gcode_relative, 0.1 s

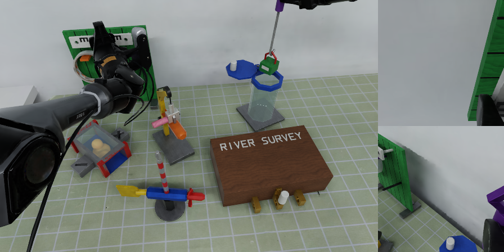R 555 -152 355, 63 66 -41, 73 -69 0, 16. L 604 257 240, 91 42 -9, -10 1 -99, 28. Camera 18 34 588, 66 3 -75, -1 -100 -5

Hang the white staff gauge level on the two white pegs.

T1 G91 G1 X0.0 Y0.0 Z0.0 A0.0 B0.0 C0.0 S0.0
T2 G91 G1 X-3.2 Y-2.8 Z0.8 A0.1 B0.2 C0.1 S0.0
